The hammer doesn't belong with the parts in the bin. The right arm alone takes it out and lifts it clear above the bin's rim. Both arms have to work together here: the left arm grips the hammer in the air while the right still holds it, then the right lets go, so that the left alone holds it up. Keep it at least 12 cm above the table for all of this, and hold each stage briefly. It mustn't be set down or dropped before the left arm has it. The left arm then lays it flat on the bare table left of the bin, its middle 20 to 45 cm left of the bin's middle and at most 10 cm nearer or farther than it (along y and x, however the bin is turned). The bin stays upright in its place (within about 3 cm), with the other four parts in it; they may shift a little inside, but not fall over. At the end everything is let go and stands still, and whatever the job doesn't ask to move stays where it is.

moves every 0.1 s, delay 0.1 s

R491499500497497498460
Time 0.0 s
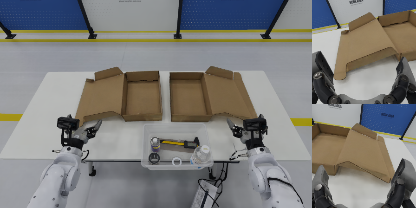C554 R590647341496504600598483504120e594636199 L424648341508506599598515491120e414633200

R482498500495495496460
R467495498489489491460
R456496496483483487460
R455492495483480485460
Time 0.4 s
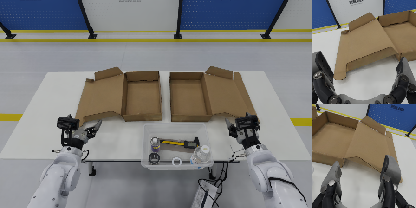C554 R581648340486520597595475519068e598634201 L424648341508506599598515491120e414633200

R458495494482480484471
R462496494481480484486
R463496494482479485500
R465497495482480484500
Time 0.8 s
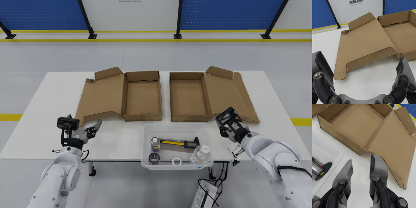C554 R564649336468553579577467554032e607629213 L424648341508506599598515491120e414633200

R466499495481480484500
R466500495481480484500
R466502495482480484500
R463504494481480485500
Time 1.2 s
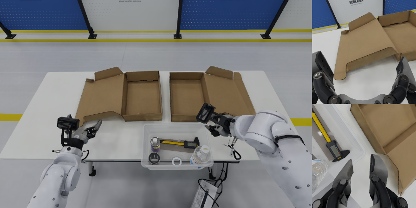C554 R550651332465580548550473582032e607624235 L424648341508506599598515491120e414633200

R462506494481480485500e491460567
R460508494483482485500e497442567
R467512494484484483500
R470513495491490489500
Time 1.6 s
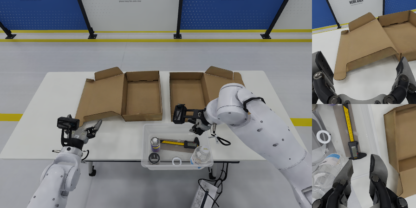C554 R533654328473595514521492597032e602611259 L424648341508506599598515491120e414633200

R475511499498496495500
R483509498e492487512
R488505499e499482511
R500502502
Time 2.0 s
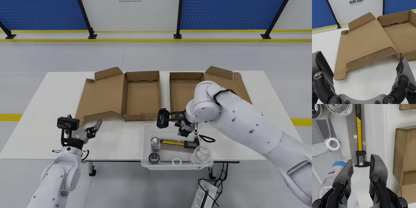C554 R523658326478597507514496599032e595603269 L424648341508506599598515491120e414633200

hold
hold
hold
R500508499
R499515497
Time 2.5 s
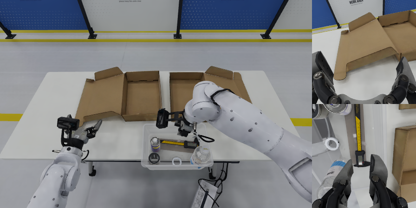C554 R523658327478597507514495599032e596601270 L424648341508506599598515491120e414633200

R500534496e499501500
R500547497499500499500e497504500
R505551497499500497500
R500548496
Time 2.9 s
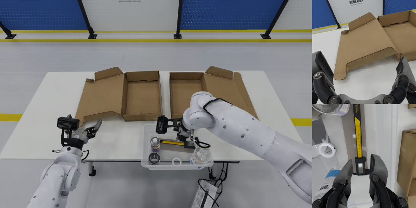C554 R523672326479597508514495599032e595602270 L424648341508506599598515491120e414633200

R500540496
R500532497
R500521498
R500514498
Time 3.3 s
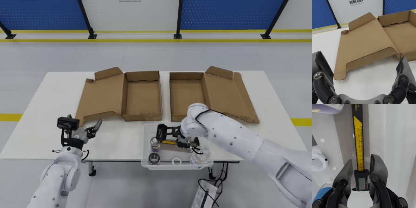C554 R523686326479598507514496599032e592607268 L424648341508506599598515491120e414633200

R500507499
R499503498
R498501498
R499501499
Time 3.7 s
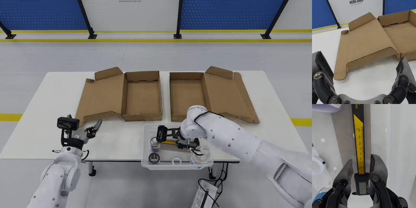C554 R523689326479598507514496599032e591608268 L424648341508506599598515491120e414633200

R499501499
R499501499
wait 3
R500501500
R500503500
R500504499
R500504499
R500504500
R500500500
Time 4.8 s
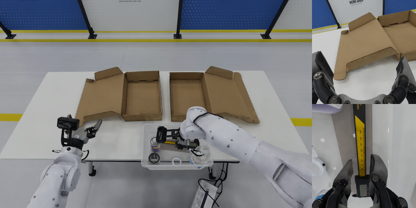C554 R523690326479598507514496599032e591608268 L424648341508506599598515491120e414633200

R500500500
hold
hold
R500500500500500500468
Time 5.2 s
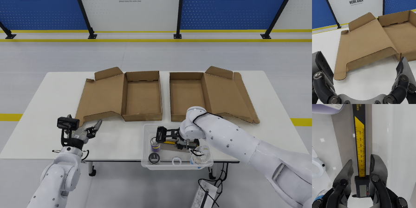C554 R522690326479598507514496599031e590609268 L424648341508506599598515491120e414633200

R500500500500500500468
R501500501500500500481
R501500501500500500486
R501500500500500500486
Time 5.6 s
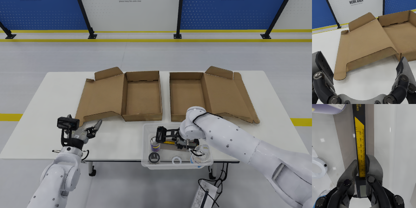C554 R522690326479598507513496599015e590609268 L424648341508506599598515491120e414633200

R501500500500500500486
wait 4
R500495500 L507495495498504501460
R500490500 L515490491497508502460
R499478501 L530482485493518505460
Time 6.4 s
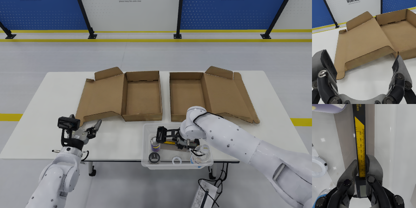C554 R523690325480598506513496599015e591608268 L426648340512509599598516487098e412632200

R498468502 L543481480489527507460
R497455503 L544479482488531509460
R497447503 L543484484487533509471
R496443504502498501490 L541484488488533509487
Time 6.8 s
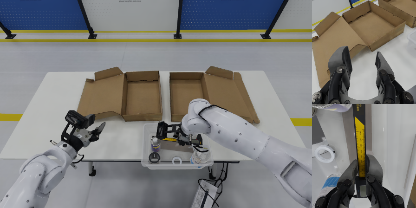C554 R523676325480598505514497599015e594603269 L444642332548528583582518446041e399624203

R496442503502496501490 L540487489488532510500
R495445502501491501490e506466511 L540490490488532510500
R495449503501487501490e504462512 L542491491487533509500
R496461504502490500490 L544493494488530508500
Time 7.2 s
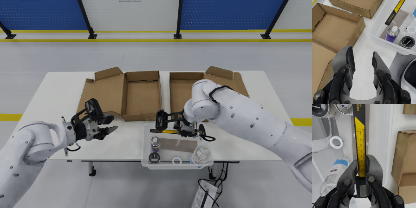C554 R522654325478598503504497600015e597594273 L462638325575549543543512411033e390615223

R493470502502493500490 L545494496490527508500e512478568
R490482499501495500490e497478507 L542498497492520506500e515482554
R489489500501497501490e497477507 L534501500495513505500
R496496500 L524503500497507502500
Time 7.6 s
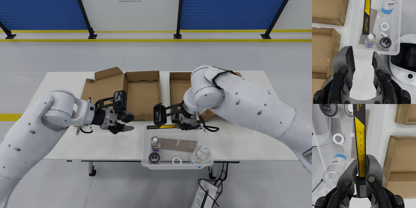C554 R519644325478597503495496600014e596585276 L479636323579561508510501400033e394608247

R498498500 L515502501
R498499500 L506502501
R498499500e499491502 L502501500e498496501
R498499500e499491502 Le496495501
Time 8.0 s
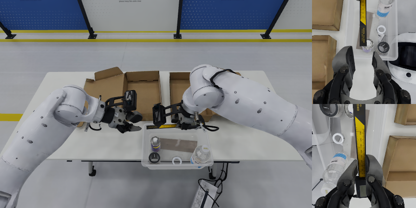C554 R519644325478597503494496600014e596582276 L485637323579561504505499400033e398608252

hold
hold
hold
hold
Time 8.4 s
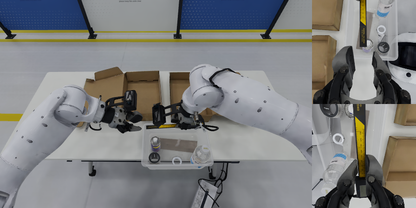C554 R519643325478598503494496600014e596580277 L485637323579561504505499400033e397607252

hold
hold
hold
L504503501
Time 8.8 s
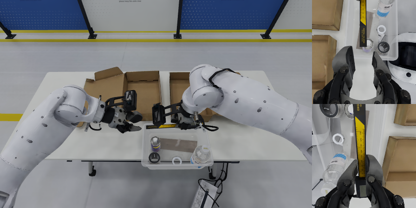C554 R519643325478597503494495600014e596580277 L485637323579562504506499400033e397607252

L508506501
L516510500
L521514501
L521512500e508502507
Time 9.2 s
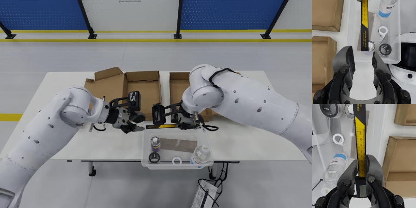C554 R519643325478597503494496600014e596580277 L489640324578562505506500400033e400609253

L518509500e504498507
L511506500
L508503499
L504500500501500500467
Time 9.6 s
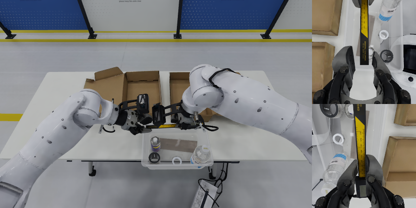C554 R519643325478597503494496600014e596580277 L495643324579562504506499400033e402609255

L502500500501500500467e498497501
L502499499500500499481e498496501
L502499499500501500484
L502499499500501500484
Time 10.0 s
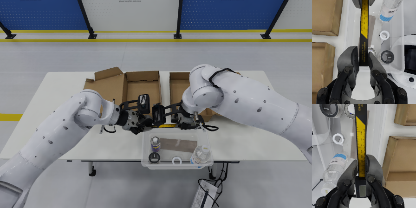C554 R519643325478597503494496600014e596580277 L495644324578562505506500400016e402609256

L502499499500500499484
L502499499
L501499499
hold
